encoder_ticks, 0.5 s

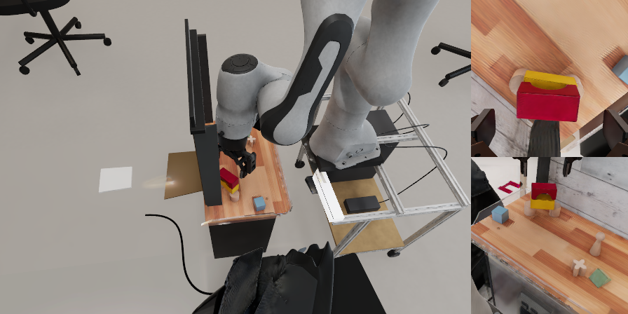R joints 0 -7 18 -168 21 166 87, 346 89 128, 8 8 -99, -71 70 0, 85. Camera 396 537 819, -8 -57 -82, -99 14 1
2043,1967,2251,142,2287,3934,3038,85

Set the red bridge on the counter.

2029,1995,2262,148,2260,3952,3083,85
